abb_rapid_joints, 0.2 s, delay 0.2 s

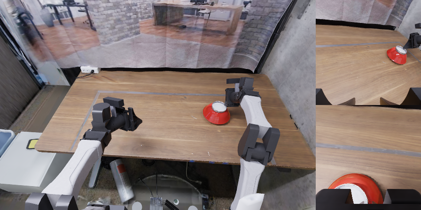R joints -11 139 128 -37 -13 -13, 597 -339 93, 69 9 -72, 12 -99 -1, 14. L joints -1 75 53 -3 32 -7, 377 151 202, 76 -54 -36, -43 -84 33, 45. Camera -59 23 824, 65 4 -75, 6 -100 -1
T_ROB_R: MoveAbsJ [-11.3,139.0,128.2,-36.7,-12.9,-12.7], vmax, fine, tool0;
T_ROB_R: g_MoveTo 14.0;
T_ROB_L: MoveAbsJ [-0.9,74.9,53.1,-3.2,31.5,-6.8], vmax, fine, tool0;
T_ROB_L: g_MoveTo 45.0;

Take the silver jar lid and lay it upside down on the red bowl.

T_ROB_R: MoveAbsJ [-11.2,139.9,139.2,-46.8,-12.8,-13.1], vmax, fine, tool0;
T_ROB_R: g_MoveTo 19.0;
T_ROB_L: g_MoveTo 44.9;
